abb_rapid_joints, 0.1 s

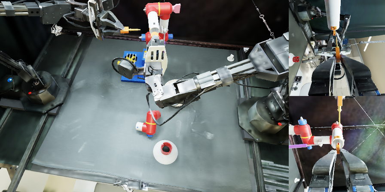R joints 17 19 0 -90 97 21, 77 -11 328, 98 21 4, -4 -2 100, 5. L joints 46 -19 41 -98 65 24, 98 105 337, -32 -95 -2, -1 -2 100, 7. Camera -426 -59 777, 53 9 -84, 15 -99 -2
T_ROB_R: MoveAbsJ [17.3,18.6,0.1,-90.2,96.6,20.7], vmax, fine, tool0;
T_ROB_R: g_MoveTo 5.5;
T_ROB_L: MoveAbsJ [45.9,-18.5,41.0,-98.2,64.6,23.6], vmax, fine, tool0;
T_ROB_L: g_MoveTo 6.9;

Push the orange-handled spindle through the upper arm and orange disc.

T_ROB_R: MoveAbsJ [16.9,18.3,0.6,-90.4,96.1,20.9], vmax, fine, tool0;
T_ROB_R: g_MoveTo 0.0;
T_ROB_L: g_MoveTo 0.0;
